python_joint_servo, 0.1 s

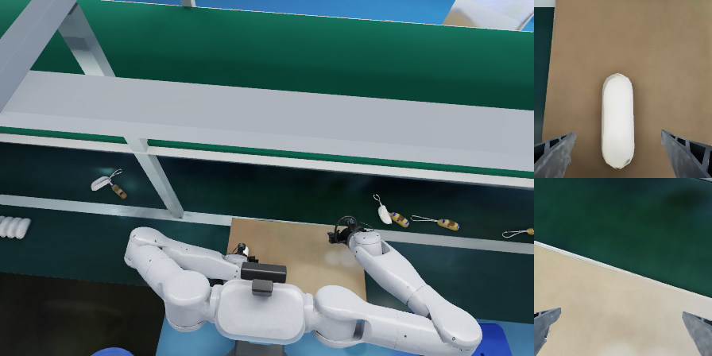R joints -44 12 19 -132 96 30 -18, 350 -288 216, 53 16 -83, 30 -96 0, 82. L joints 33 -41 22 -135 -107 -12 80, 238 99 84, 42 0 -91, 0 -100 0, 59. Camera -104 -5 1395, 50 2 -87, 9 -100 2
right.servo_j([-0.774, 0.208, 0.328, -2.305, 1.668, 0.520, -0.308])
right.gripper.move(0.082)
left.servo_j([0.582, -0.708, 0.382, -2.358, -1.865, -0.203, 1.393])
left.gripper.move(0.059)

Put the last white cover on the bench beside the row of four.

left.servo_j([0.586, -0.716, 0.385, -2.327, -1.865, -0.202, 1.370])
left.gripper.move(0.058)
